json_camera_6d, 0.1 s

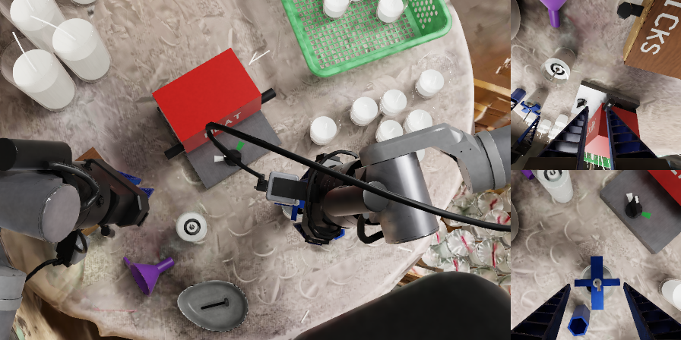R 73 53 977, -41 12 91, 15 -97 19, 72. L -175 27 926, 29 1 96, -79 -56 25, 25. Camera 1044, 0 -20 -98
{"right": {"position": [0.073, 0.053, 0.977], "rotation": [-0.901, -0.216, -0.376, 0.152, -0.969, 0.193], "gripper": 0.072}, "left": {"position": [-0.175, 0.027, 0.926], "rotation": [-0.539, 0.828, 0.154, -0.790, -0.560, 0.250], "gripper": 0.025}}

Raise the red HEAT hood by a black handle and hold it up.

{"right": {"position": [0.076, 0.049, 0.953], "rotation": [-0.901, -0.217, -0.376, 0.153, -0.969, 0.192], "gripper": 0.073}, "left": {"position": [-0.169, 0.015, 0.934], "rotation": [-0.626, 0.753, 0.203, -0.735, -0.657, 0.171], "gripper": 0.034}}
